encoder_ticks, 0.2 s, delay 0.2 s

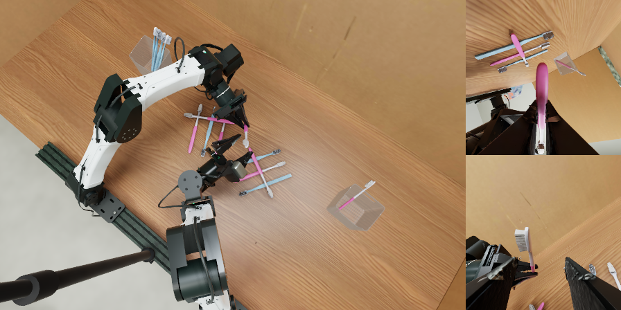R joints 51 114 40 78 63 30, 371 -34 183, 98 -21 4, -15 -81 -56, 54. L joints -12 137 117 -65 61 -65, 436 6 144, -14 -86 -49, 81 -39 45, 12. Camera 170 -147 946, 21 15 -97, 62 -79 1
2632,3341,2503,2934,2762,2393,54,1915,3603,3374,1312,2740,1307,12

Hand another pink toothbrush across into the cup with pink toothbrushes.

2592,3368,2576,2896,2703,2395,54,1916,3574,3374,1306,2760,1288,0
